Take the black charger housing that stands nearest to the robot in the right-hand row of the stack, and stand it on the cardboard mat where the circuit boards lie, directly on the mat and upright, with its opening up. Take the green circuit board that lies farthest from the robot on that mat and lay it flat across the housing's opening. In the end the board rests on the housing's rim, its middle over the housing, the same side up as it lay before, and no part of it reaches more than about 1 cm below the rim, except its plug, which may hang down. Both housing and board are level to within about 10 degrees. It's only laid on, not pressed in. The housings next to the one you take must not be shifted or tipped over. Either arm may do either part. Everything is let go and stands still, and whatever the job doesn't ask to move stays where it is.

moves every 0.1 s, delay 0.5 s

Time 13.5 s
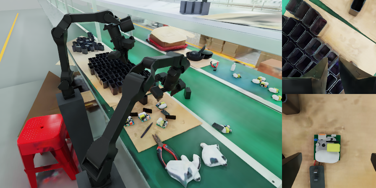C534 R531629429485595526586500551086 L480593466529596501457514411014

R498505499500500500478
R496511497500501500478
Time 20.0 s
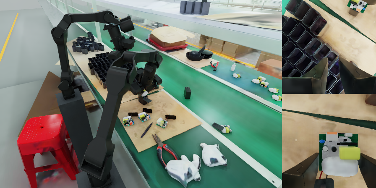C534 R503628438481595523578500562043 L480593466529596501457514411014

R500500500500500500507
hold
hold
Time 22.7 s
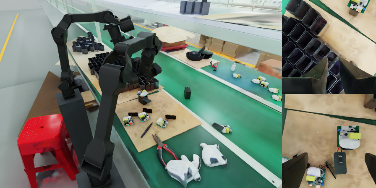C534 R500608429482595524579500561071 L480593466529596501457514411014

hold
hold
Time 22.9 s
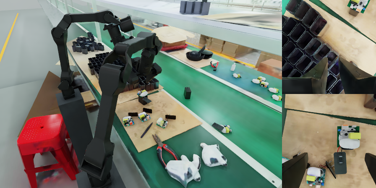C534 R500608429482595524579500561071 L480593466529596501457514411014

done
